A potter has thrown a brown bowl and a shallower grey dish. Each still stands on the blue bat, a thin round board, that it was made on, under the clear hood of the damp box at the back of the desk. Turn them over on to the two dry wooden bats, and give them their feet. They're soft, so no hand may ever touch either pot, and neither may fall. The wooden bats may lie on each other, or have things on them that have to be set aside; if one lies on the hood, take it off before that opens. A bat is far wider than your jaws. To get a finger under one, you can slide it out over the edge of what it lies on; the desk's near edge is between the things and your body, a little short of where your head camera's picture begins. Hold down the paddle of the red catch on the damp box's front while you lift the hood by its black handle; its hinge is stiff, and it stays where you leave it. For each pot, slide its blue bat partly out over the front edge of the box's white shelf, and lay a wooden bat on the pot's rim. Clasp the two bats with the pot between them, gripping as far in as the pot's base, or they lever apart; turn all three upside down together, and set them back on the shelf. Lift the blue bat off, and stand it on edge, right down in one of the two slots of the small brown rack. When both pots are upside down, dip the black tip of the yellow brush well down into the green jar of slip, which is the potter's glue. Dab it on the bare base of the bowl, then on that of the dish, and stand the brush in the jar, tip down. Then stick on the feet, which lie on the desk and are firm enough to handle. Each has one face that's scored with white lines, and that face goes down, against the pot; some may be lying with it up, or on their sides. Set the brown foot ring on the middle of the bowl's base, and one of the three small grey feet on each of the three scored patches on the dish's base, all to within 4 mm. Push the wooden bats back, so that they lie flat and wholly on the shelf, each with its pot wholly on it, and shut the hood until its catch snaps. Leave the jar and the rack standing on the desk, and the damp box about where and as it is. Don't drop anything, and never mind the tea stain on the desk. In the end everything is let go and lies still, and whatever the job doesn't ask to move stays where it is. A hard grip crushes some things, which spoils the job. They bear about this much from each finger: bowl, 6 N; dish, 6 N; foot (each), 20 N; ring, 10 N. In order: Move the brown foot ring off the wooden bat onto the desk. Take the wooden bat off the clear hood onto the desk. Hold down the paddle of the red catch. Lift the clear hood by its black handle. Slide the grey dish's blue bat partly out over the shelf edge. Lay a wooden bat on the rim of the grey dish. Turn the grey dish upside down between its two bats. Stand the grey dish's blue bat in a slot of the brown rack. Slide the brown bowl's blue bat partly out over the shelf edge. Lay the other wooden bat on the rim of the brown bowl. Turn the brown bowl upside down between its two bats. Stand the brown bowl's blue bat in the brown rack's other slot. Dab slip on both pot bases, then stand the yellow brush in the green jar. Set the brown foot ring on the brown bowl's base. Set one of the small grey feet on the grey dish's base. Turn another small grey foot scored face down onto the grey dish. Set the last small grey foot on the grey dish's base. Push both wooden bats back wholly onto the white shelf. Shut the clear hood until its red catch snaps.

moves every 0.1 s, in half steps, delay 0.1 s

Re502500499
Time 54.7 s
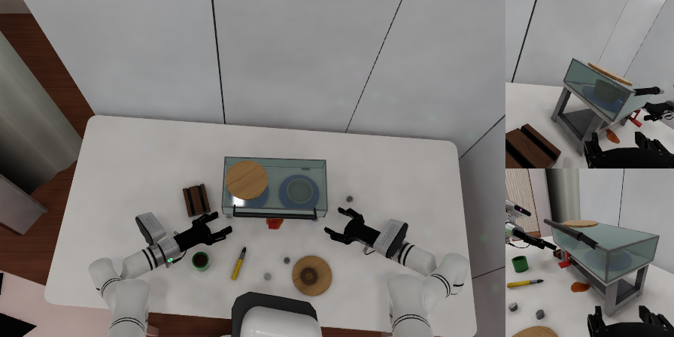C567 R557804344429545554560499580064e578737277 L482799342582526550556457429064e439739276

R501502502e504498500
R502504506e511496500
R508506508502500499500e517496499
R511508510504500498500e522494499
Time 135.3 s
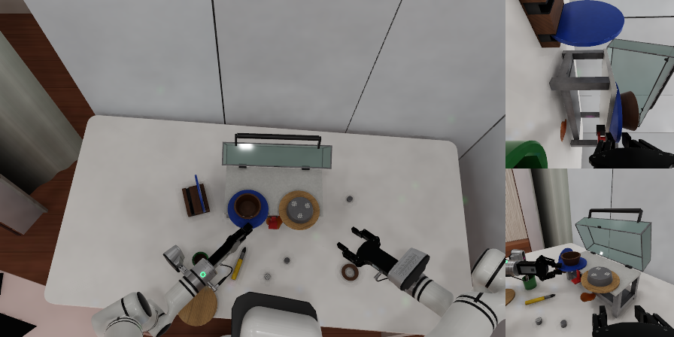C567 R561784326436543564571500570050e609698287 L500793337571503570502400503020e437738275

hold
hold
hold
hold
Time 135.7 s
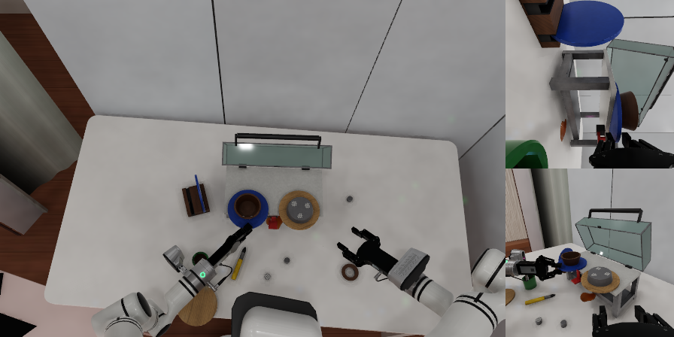C567 R561784326436543564571500570050e609698287 L500793337571503570502400502020e437738275

hold
L489498490
L478498479
L471500478
L471500478
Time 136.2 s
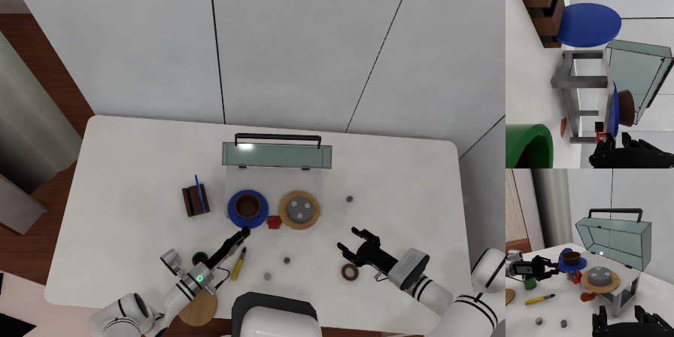C567 R561784326436543564571500570050e609698287 L498793334572503570502400502020e435738275

L462504462492494508500
L453508446486488513500
L438508433483484512516
L429512417483484512516
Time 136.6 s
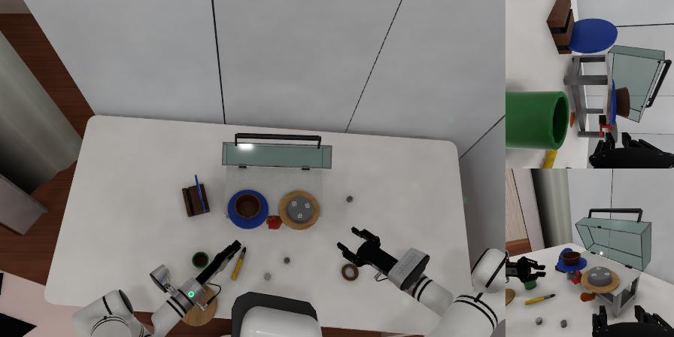C567 R561784326436543564571500570050e609698287 L491794323568511573507401509023e427735275

L427520407484486509510
L430518408486486508500
L433518405488488507500
L432520403488488507500
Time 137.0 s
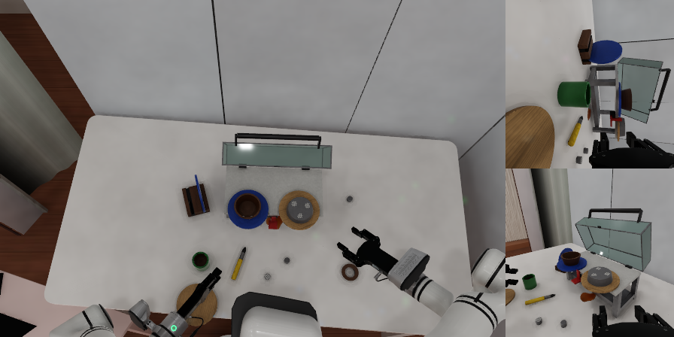C567 R561784326436543564571500570050e609698287 L477797304560523577513403520035e419735267

L433524405489488509500e486512432
L435526404491488508500e495512428
L438532411491484508500
L439542409489484509500
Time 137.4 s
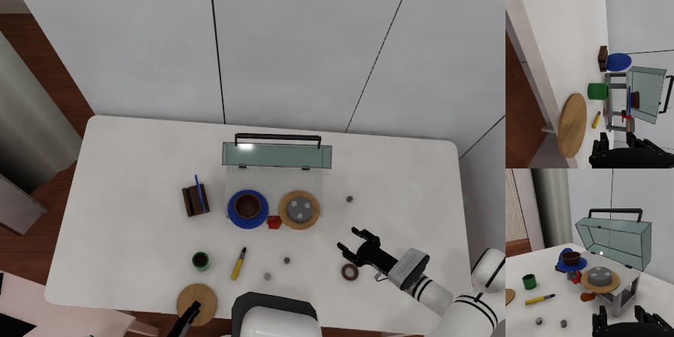C567 R561784326436543564571500570050e609698287 L464802284552532579516405528035e416737253

L454566439487484510500
L469586468487482510500
L490570498492488506500
L506550513495492504500
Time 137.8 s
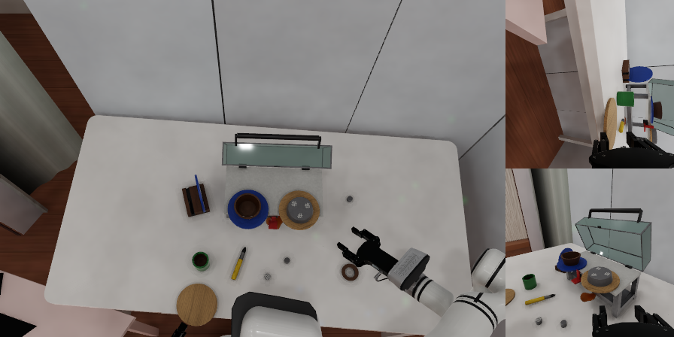C567 R561784326436543564571500570050e609698287 L456816273541542581518409538035e419739238

L506524515
L504506505
hold
hold
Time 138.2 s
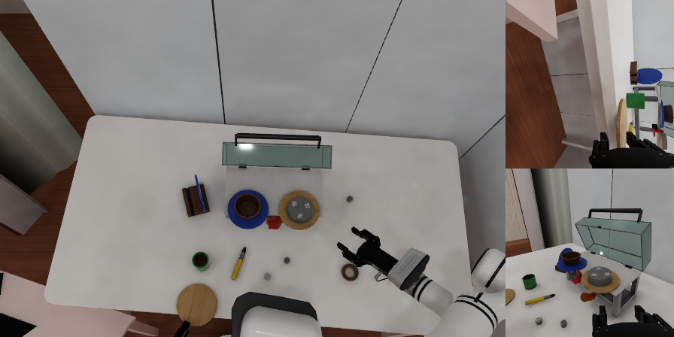C567 R561784326436543564571500570050e609698287 L457820275539544581518410540035e423741236

L496502502
L496502502
hold
hold
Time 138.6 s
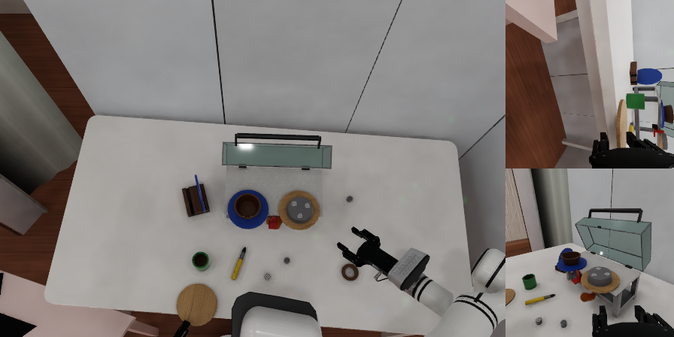C567 R561784326436543564571500570050e609698287 L456820275539543581519410539035e423741236

hold
L505500511
L509500520
L512500528
L511500526
L509500520
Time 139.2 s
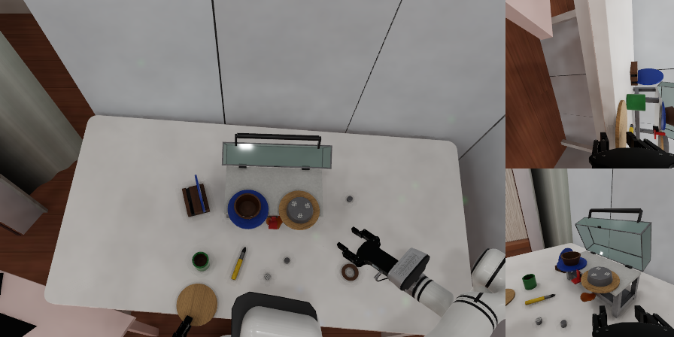C567 R561784326436543564571500570050e609698287 L458821279538544581518410540035e423741240

L507500517
L504486509502502499483
L502472504506502498483
L499468503508500499489
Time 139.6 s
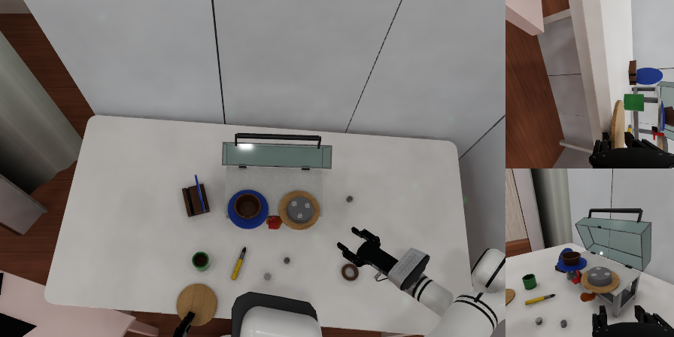C567 R561784326436543564571500570050e609698287 L460819281539543582518410539025e422741243

L501468502507500497500
L501468502507502497500
L499468503509502496500
L500480500506500498481
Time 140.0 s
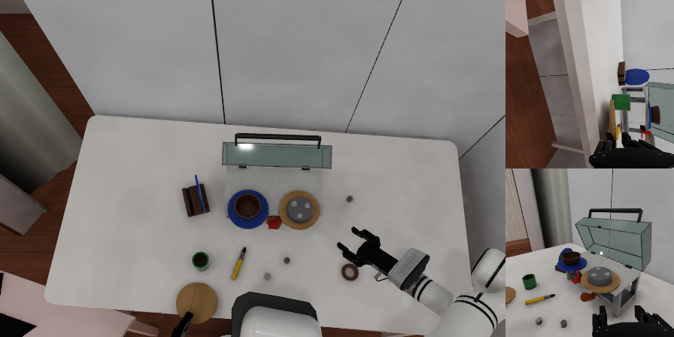C567 R561784326436543564571500570050e609698287 L460812282540537584516407534019e420740243

L499494498502500499481
L499498498500502500492
L500498500500502500495
L502498499500500500495
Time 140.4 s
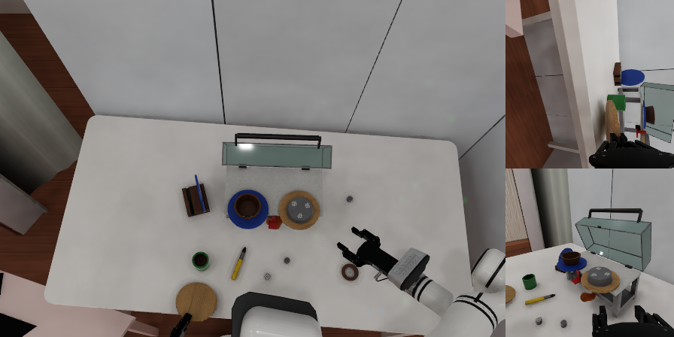C567 R561784326436543564571500570050e609698287 L459811282540536584515407533006e420740243

L502498499500500500495
hold
hold
hold
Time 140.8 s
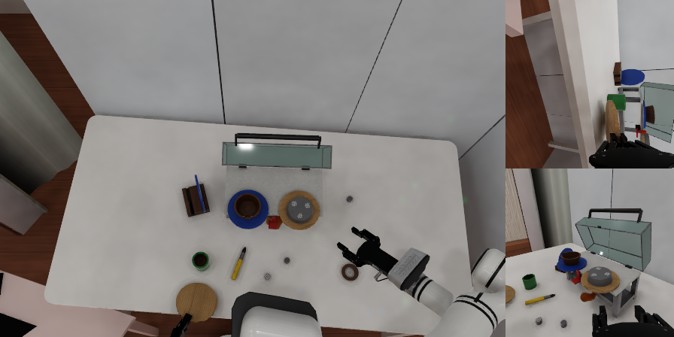C567 R561784326436543564571500570050e609698287 L460811282540536584515407533006e420740243

hold
L498486501
L498474501
L499470503
L498470501
L507456512510504493495
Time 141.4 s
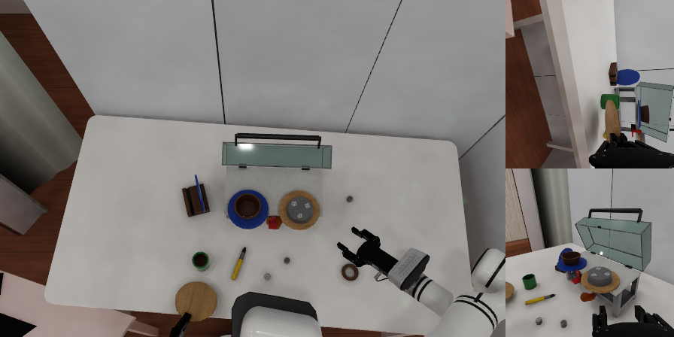C567 R561784326436543564571500570050e609698287 L460806282540536584515407533006e418739246

L516442522521508489495
L533434540523508488495
L546428556520508487495
L552430571518506486495
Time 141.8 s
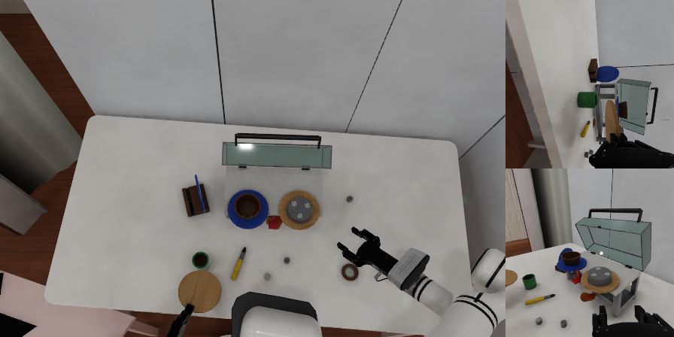C567 R561784326436543564571500570050e609698287 L463795286545524586511403521006e417738249

L552436576515506489495
L554444579514506492495
L553448582512504493495
L552458584508502494495e510480563
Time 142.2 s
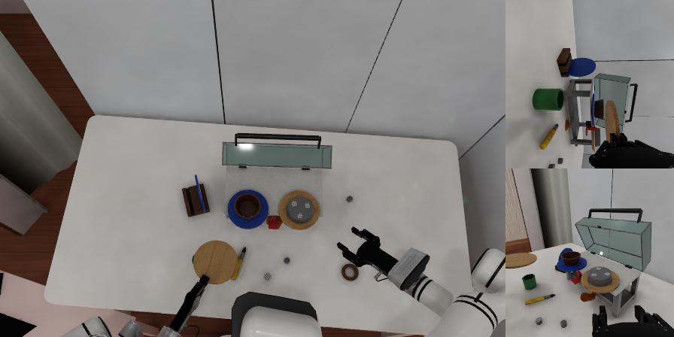C567 R561784326436543564571500570050e609698287 L473782302549510587504400509006e419737263

L552464586507504495495e513476560
L549476588506504499495
L547484595506502499495
L549504588
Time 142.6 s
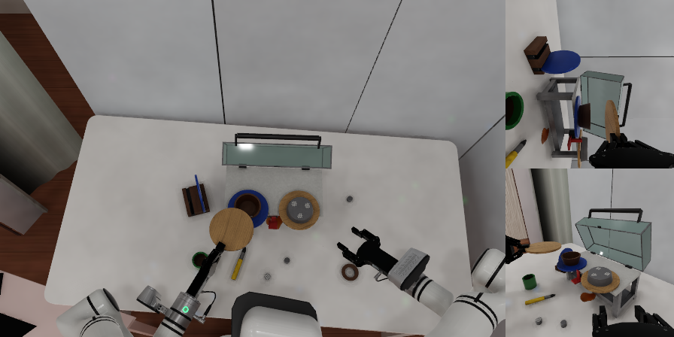C567 R561784326436543564571500570050e609698287 L484774323550502587500400503006e423732277

L546518582504502500495
L534526559
L524526535
L513516516
